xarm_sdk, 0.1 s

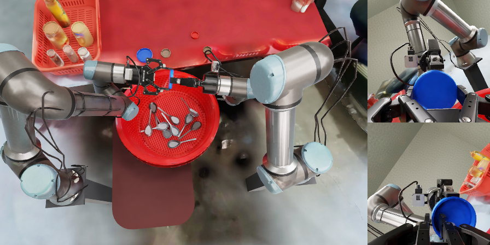R 328 -2 272, 16 98 8, 51 -1 -86, 19. L 349 10 247, -13 -98 -15, -84 19 -50, 74. Camera -151 -7 1116, 34 -2 -94, -9 -100 -1
right.set_servo_cartesian([327.6, -1.6, 271.7, -84.4, -30.1, -12.0])
right.set_gripper_position(180)
left.set_servo_cartesian([349.1, 10.0, 246.8, -106.7, -58.4, -173.3])
left.set_gripper_position(714)

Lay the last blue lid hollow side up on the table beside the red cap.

right.set_servo_cartesian([328.3, 2.1, 273.9, -84.4, -30.4, -12.1])
right.set_gripper_position(188)
left.set_servo_cartesian([349.2, 10.1, 247.2, -106.7, -58.4, -173.5])
left.set_gripper_position(320)
